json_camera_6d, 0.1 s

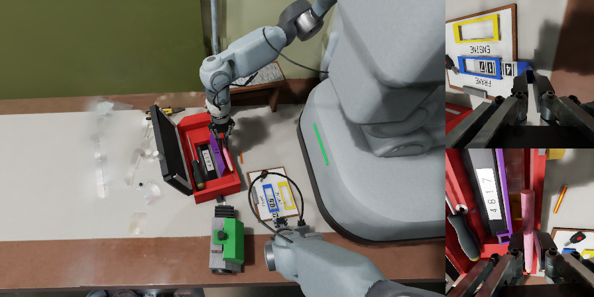R 4 -5 965, 9 74 67, 96 -25 14, 13. L 193 263 883, 12 7 99, 16 98 -9, 8. Camera 911, -1 -54 -84
{"right": {"position": [0.004, -0.005, 0.965], "rotation": [-0.274, -0.628, 0.728, 0.957, -0.250, 0.145], "gripper": 0.013}, "left": {"position": [0.193, 0.263, 0.883], "rotation": [0.980, -0.166, -0.110, 0.157, 0.984, -0.086], "gripper": 0.008}}

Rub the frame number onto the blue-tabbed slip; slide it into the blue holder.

{"right": {"position": [0.004, -0.005, 0.965], "rotation": [-0.274, -0.629, 0.728, 0.957, -0.250, 0.144], "gripper": 0.000}, "left": {"position": [0.190, 0.247, 0.893], "rotation": [0.981, -0.163, -0.107, 0.155, 0.985, -0.079], "gripper": 0.000}}
